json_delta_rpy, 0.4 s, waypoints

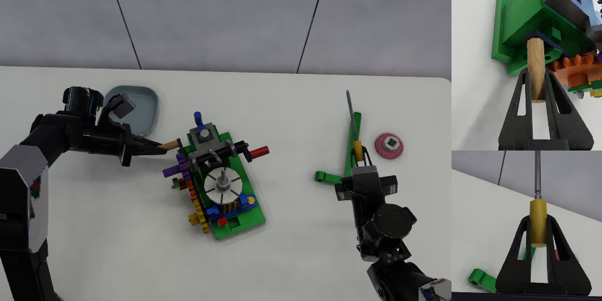R 368 -243 161, 99 4 -12, 8 -94 33, 15. L 401 155 79, 5 -92 -40, -72 -30 62, 15. Camera 71 4 894, 38 1 -93, 3 -100 0

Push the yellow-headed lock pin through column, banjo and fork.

{"right": {"position": {"x": 37.0, "y": 28.2, "z": -4.0}, "rotation": {"roll": -7.8, "pitch": -2.9, "yaw": 14.9}, "grip": 0.00}, "left": {"grip": 0.00}}
